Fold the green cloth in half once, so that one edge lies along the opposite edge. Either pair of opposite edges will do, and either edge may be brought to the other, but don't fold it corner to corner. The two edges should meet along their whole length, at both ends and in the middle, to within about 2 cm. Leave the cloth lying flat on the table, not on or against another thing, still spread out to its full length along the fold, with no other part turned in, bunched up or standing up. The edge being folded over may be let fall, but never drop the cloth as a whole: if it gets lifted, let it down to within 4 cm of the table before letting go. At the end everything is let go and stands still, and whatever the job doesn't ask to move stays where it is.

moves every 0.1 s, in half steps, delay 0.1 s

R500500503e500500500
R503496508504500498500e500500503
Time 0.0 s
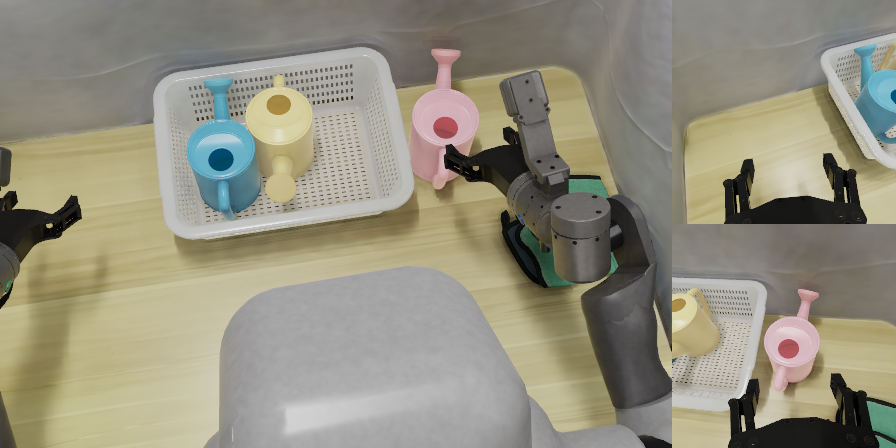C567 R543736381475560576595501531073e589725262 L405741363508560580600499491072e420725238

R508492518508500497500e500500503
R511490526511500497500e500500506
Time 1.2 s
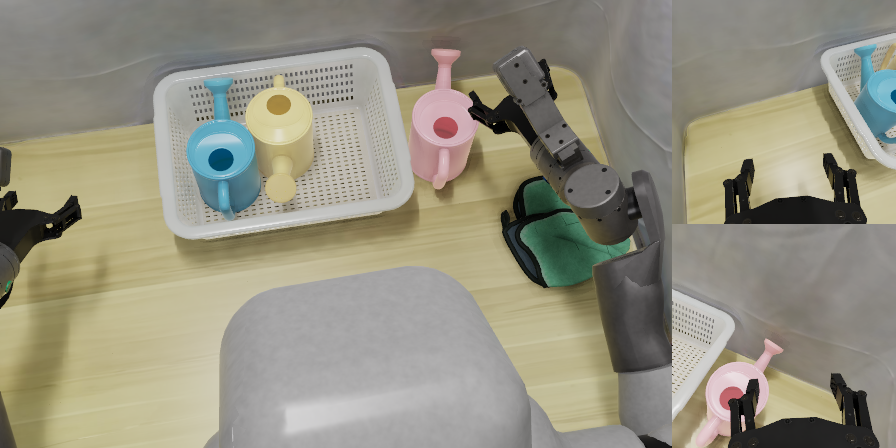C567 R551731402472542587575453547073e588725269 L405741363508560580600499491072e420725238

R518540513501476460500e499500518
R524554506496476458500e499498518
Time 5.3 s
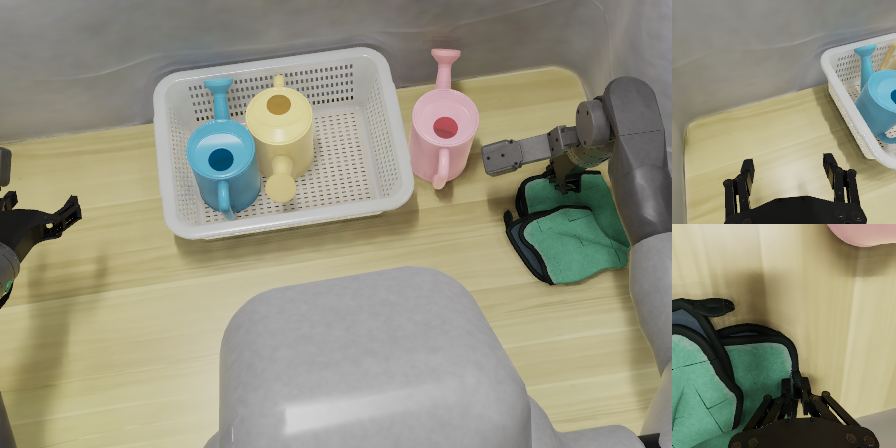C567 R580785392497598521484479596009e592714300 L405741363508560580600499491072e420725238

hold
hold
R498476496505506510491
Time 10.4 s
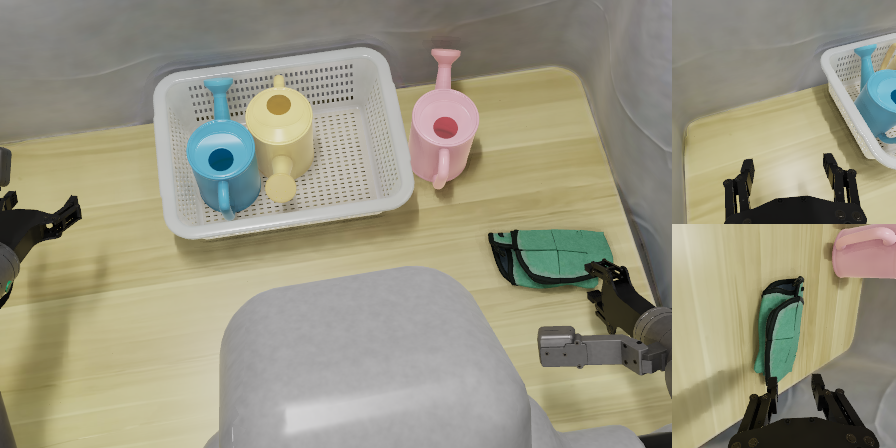C567 R581762342481572567482431570035e606694221 L405741363508560580600499491072e420725238

hold
hold
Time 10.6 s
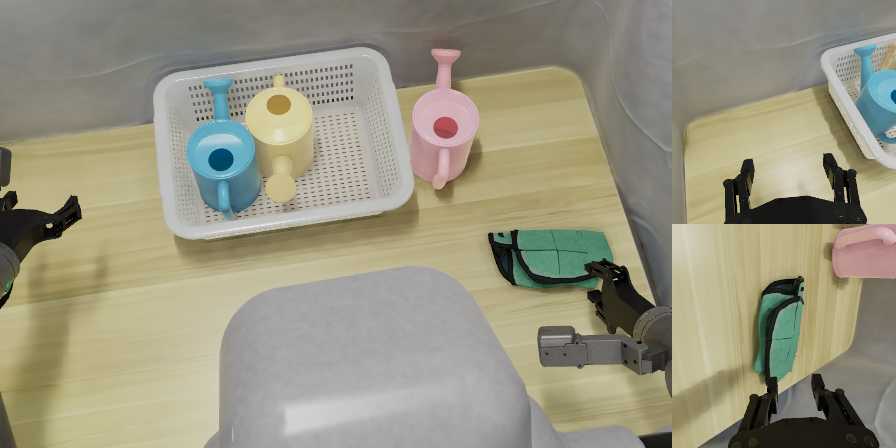C567 R581762343481572567482431570035e606694221 L405741363508560580600499491072e420725238

hold
hold
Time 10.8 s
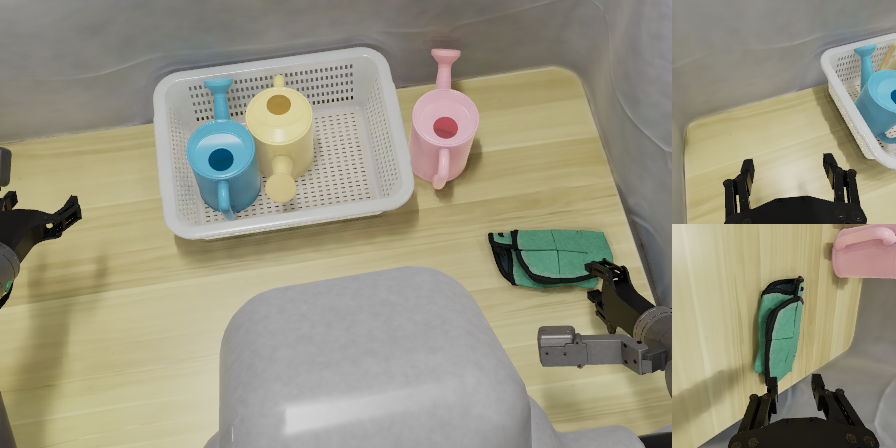C567 R581762343481572567482431570035e606694221 L405741363508560580600499491072e420725238

hold
hold
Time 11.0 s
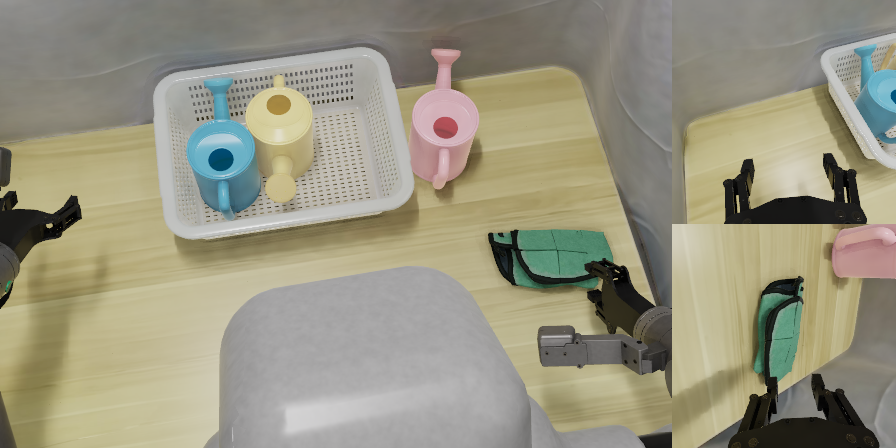C567 R581762343481572567482431570035e606694221 L405741363508560580600499491072e420725238

hold
hold
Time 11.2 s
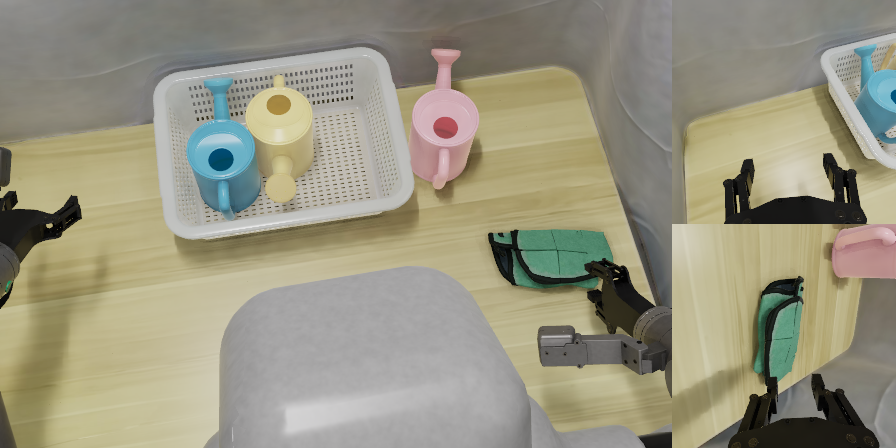C567 R581762343481572567482431570035e606694221 L405741363508560580600499491072e420725238

hold
hold
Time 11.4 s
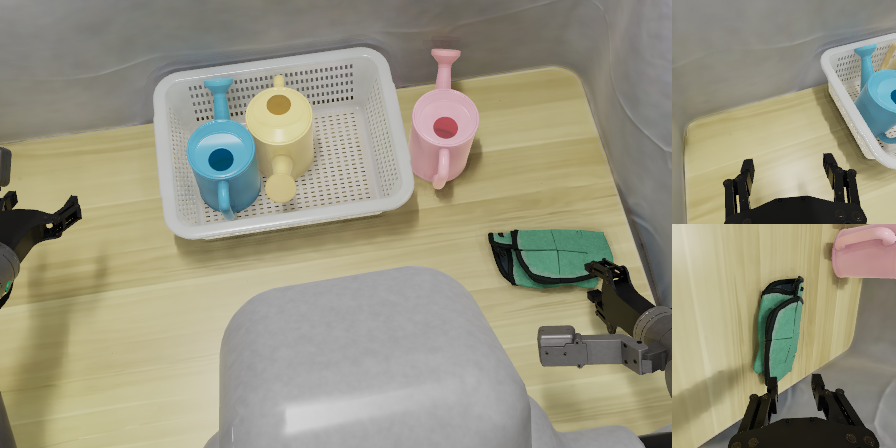C567 R581762343481572567482431570035e606694221 L405741363508560580600499491072e420725238

done
